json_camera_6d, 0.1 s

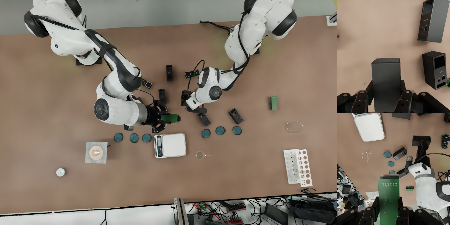R -3 25 1032, 61 10 79, 3 -99 10, 35. L 112 -83 1456, -33 1 95, -94 -9 -32, 44. Camera 1525, 0 -11 -99
{"right": {"position": [-0.003, 0.025, 1.032], "rotation": [-0.793, 0.041, 0.607, 0.028, -0.994, 0.104], "gripper": 0.035}, "left": {"position": [0.112, -0.083, 1.456], "rotation": [-0.084, 0.996, -0.042, -0.942, -0.093, -0.323], "gripper": 0.044}}

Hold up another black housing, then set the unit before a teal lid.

{"right": {"position": [-0.003, 0.025, 1.032], "rotation": [-0.793, 0.041, 0.608, 0.029, -0.994, 0.104], "gripper": 0.000}, "left": {"position": [0.114, -0.109, 1.470], "rotation": [-0.164, 0.983, -0.088, -0.890, -0.186, -0.416], "gripper": 0.005}}
